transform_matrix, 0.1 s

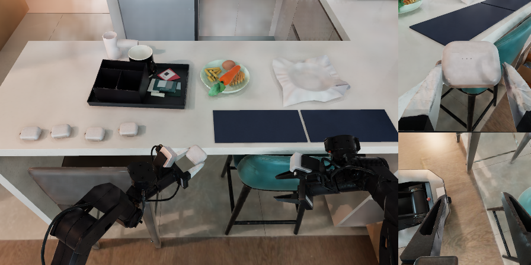R 349 -204 84, 16 77 -62, 98 -21 -1, 59. L 457 27 50, 67 -74 -3, -74 -67 5, 60. Camera 1 2 749, 62 1 -79, 4 -100 1
right matrix: 0.139 0.977 0.159 0.349 0.602 -0.211 0.770 -0.204 0.786 -0.011 -0.618 0.084; gripper: 0.059
left matrix: 0.053 -0.743 0.668 0.457 0.011 -0.668 -0.744 0.027 0.999 0.047 -0.027 0.050; gripper: 0.060

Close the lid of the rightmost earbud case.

right matrix: 0.150 0.972 0.183 0.352 0.601 -0.237 0.763 -0.208 0.785 -0.004 -0.619 0.086; gripper: 0.060
left matrix: 0.074 -0.646 0.759 0.476 -0.001 -0.762 -0.648 0.050 0.997 0.047 -0.057 0.051; gripper: 0.019
